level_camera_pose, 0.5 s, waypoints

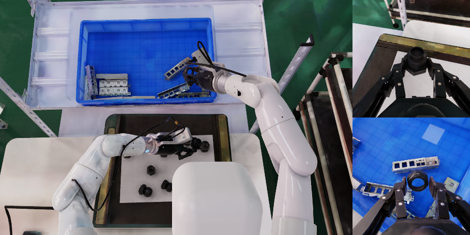R 54 1044 662, -42 69 59, 82 1 57, 40. L 82 1230 437, 71 66 26, 29 6 -95, 40. Camera 1441, 0 91 41, 100 0 0
R514761416458569559582501557040 L520808359571566526529506405040

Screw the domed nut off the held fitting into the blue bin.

R511772421459566563584500554000 L520808359571564528535502406000
